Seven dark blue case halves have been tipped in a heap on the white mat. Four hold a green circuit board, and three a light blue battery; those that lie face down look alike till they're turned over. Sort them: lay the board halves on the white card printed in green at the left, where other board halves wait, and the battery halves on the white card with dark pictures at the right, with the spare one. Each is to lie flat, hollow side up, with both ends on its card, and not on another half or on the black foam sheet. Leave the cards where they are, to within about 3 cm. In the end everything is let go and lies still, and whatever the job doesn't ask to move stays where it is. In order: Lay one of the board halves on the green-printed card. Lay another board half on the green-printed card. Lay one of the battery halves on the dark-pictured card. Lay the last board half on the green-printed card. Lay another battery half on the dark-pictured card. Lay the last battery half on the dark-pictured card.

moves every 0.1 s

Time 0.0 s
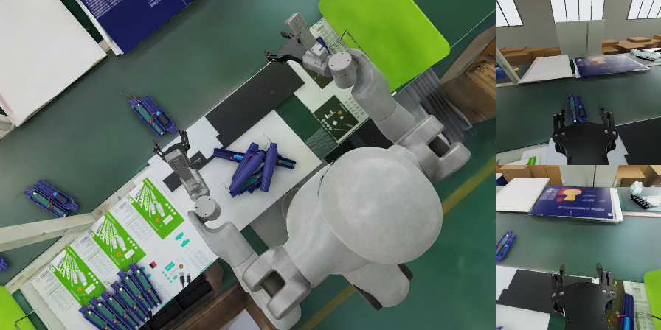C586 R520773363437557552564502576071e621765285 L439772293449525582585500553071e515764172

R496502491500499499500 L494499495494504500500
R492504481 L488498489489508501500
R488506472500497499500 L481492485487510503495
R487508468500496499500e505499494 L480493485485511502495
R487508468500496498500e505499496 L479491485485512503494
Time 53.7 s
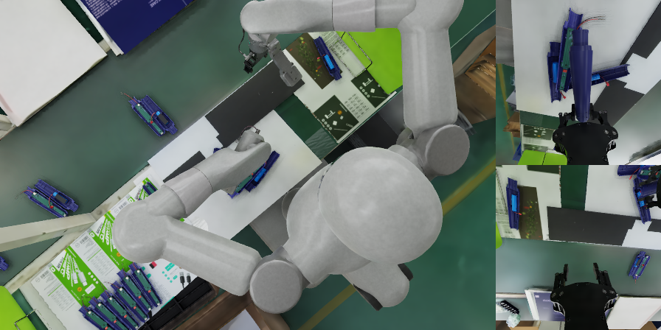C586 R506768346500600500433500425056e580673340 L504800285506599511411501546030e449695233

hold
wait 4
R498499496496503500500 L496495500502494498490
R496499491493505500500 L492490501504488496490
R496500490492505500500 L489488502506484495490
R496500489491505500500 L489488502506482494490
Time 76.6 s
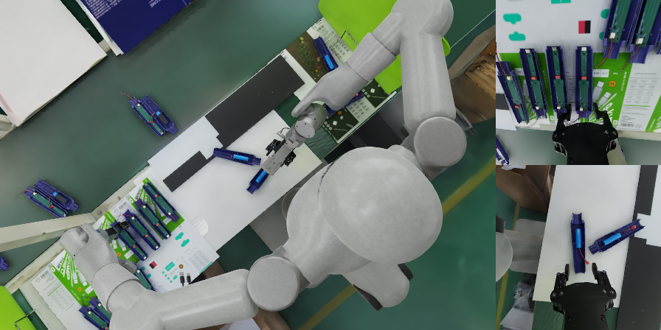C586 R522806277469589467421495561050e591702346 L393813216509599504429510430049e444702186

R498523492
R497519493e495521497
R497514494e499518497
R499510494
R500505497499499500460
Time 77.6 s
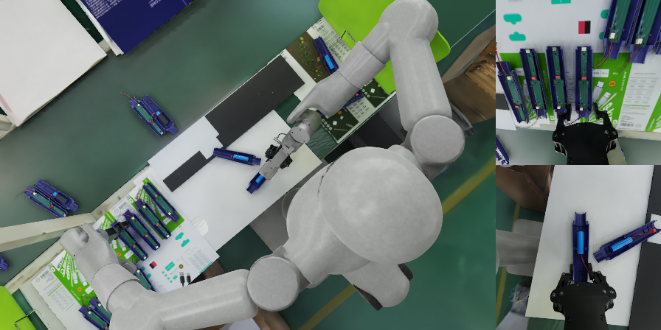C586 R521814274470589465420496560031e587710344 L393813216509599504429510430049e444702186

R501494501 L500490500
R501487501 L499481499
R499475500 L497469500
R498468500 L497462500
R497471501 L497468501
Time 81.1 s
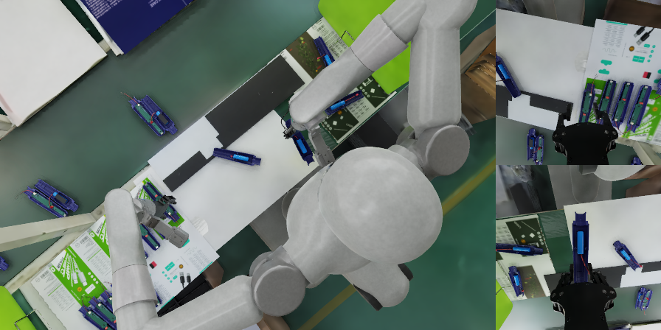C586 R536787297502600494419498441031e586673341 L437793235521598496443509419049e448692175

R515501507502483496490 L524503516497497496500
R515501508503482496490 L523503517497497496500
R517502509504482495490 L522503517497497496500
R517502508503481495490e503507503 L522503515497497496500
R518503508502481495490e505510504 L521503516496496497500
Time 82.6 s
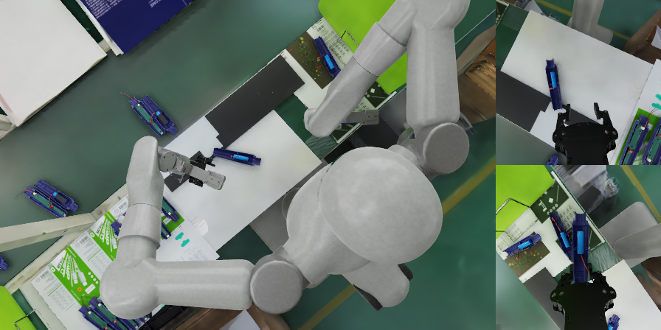C586 R566793308529594519514515402031e586680343 L470797265544589488466504406053e443695208

R525509504498483491490 L519504519497496496500
R524512504498482490490 L519504519497496496500
R525515503498483490490 L519504519496495496500
R520519502498487492490 L517504518496496497500
R516520501498491493490 L515504515497497497500e505501521
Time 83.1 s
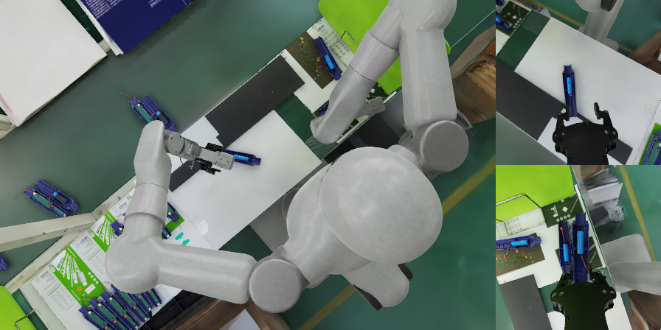C586 R576800311536590526543509410031e584688344 L479799275551585487473501404054e444698219

R513518501498493494490 L512503512498497497500e505500517
R508511500499496497490 L505502506
R504509499 L504501505499499499500
R502510500 L506501505499498499500
R502510500 L506502505
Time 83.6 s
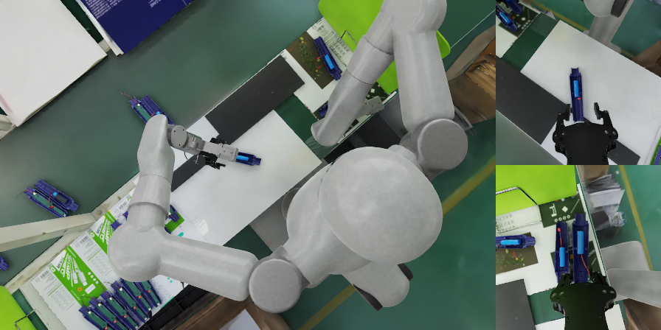C586 R579806311537589526547506412031e583693345 L482799278553584487476499403054e446698224

R502509500 L506501505499499498500
R501508500500500499490 L505501504
R501507500 L504501503499499499500
R500507501 L505501503e503498507
R501507500 L505501504499499499500e503498508
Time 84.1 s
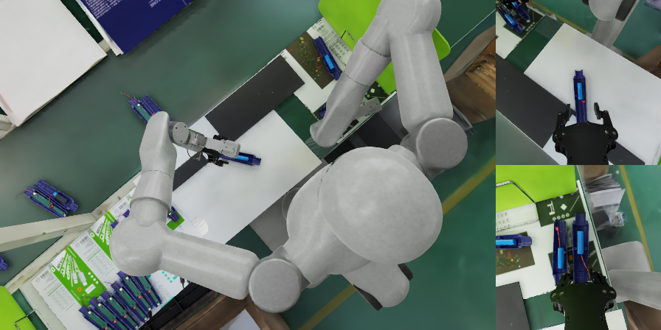C586 R579810311538589526547506412031e582697344 L484800280555583487478499402054e446699226

R501505500 L502500502
R501502500
hold
hold
R500500500500500499514 L496509500502500500500
R500500500500500499513 L492518500504500501500
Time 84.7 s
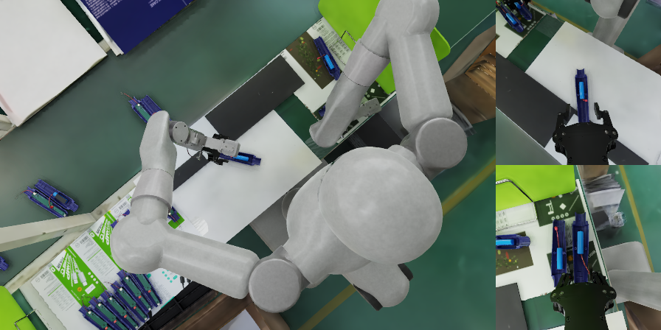C586 R579811311538588526547506412036e581698344 L483802282554583488478501402054e447700227

R500499501500499500511 L493525497504500501500
R500498500 L497527497504500500500
L503523497
L508519496e501516497
L509513498e501513497
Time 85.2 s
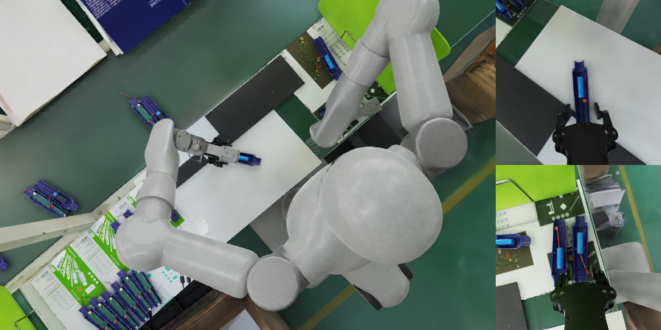C586 R579810311538589527548506412043e581697344 L483813281554584492477505403054e447706227

L508509498
L503505500500499500460
L502502500500499500460
L501501500500500500460
L501500500500500500468
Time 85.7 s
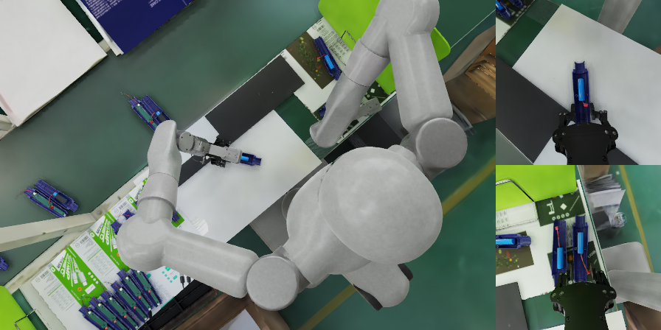C586 R579810311538589527548506413043e581697344 L484814280554584492478505402033e447708227

L501500500500500500468
L501500500500500500468
R497491499 L500494500
R495483497 L500487500
R489472496 L499476501
R487464495 L499469501
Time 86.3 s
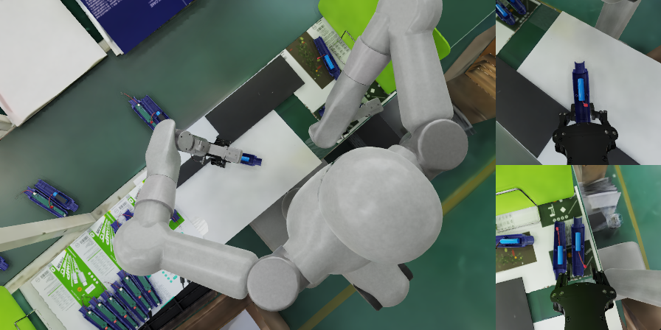C586 R578802309540588526547504412043e580691344 L485808280554584492478504402033e446705225

R487469498 L499471502
R490477499 L499477502
R495489500 L499488501
R497497501 L499495501
L500499501
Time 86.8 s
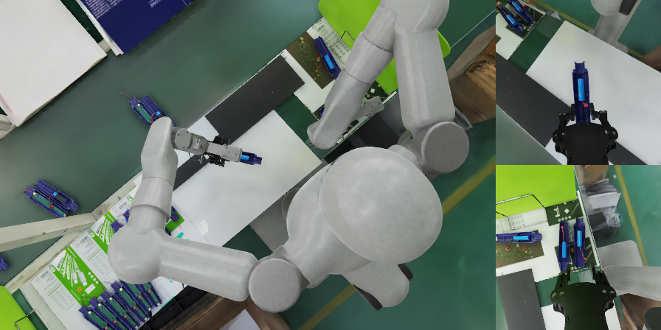C586 R575794308538588527548505412043e580683342 L485801280554584492478505403033e445700223

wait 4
R492498511498500503500 L512499508500497500490
R486497521496500505500 L524499515500495500490
R484497527496503506500 L531499517500495499490
R484497527496503506500 L530500517500494499490
R483495530496502507505 L531500516499494499490
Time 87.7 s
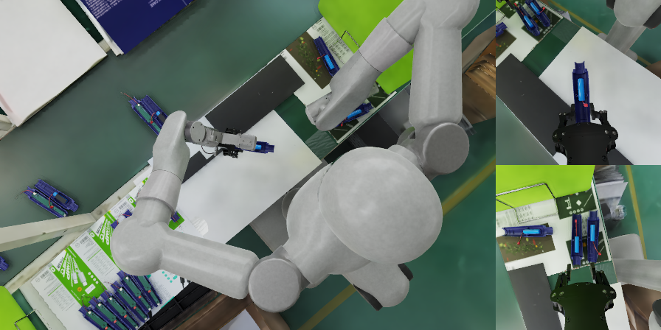C586 R568793317531593521549503413043e592681344 L495801288554584497488505401033e446700226

R482494532496502507505 L531500516499494499490
R483495531496502506505 L531500517499495499490
R484496530496502506500 L531500516499495499490e505512511
R484496529496502507500e512486495 L532500517500494499490e506513510
R483495531497502507500 L532501516500494499490
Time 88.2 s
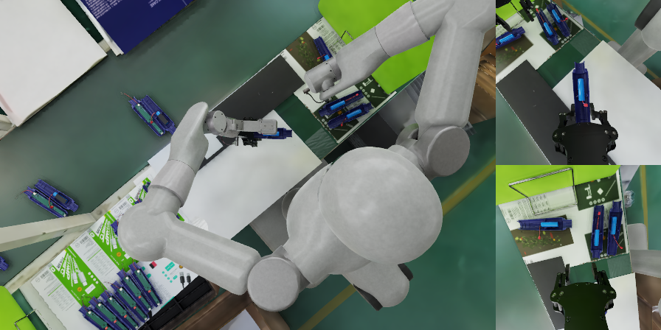C586 R558791333518598512548502412049e603674342 L511800298555584503501503400033e450704233

R482495532497501506500 L532500516499494499490
R482495532496501506500 L532500516499494499490
R483495532496501506505e514506501 L531500516500495499490
R483496531496502507505e516511503 L531500516500495499490
R485498526495502507500 L531500517499494499490
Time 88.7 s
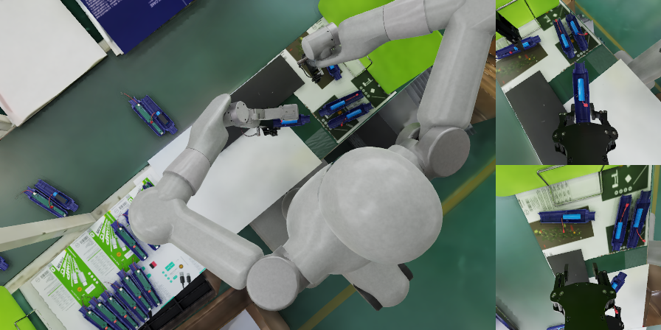C586 R549789348506600504548501412053e607674342 L526800307555583509513502401033e455708241

R486498525496501506500 L531500517499494500490e512516513
R490498522498501504500 L531500517500494500490e513517512
R493499517498501503500e508516504 L532500517500494498490
R497500508e511519504 L530500517499494499490
R501503501 L530501517499494499490
